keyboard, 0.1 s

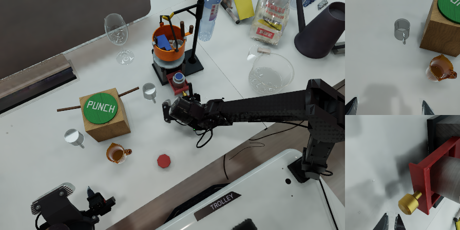R 65 733 348, -11 71 70, -12 -70 70, 0. L -227 564 11, -40 64 66, 86 0 52, 59. Camera 771, 0 93 37, 100 -1 0

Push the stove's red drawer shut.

-
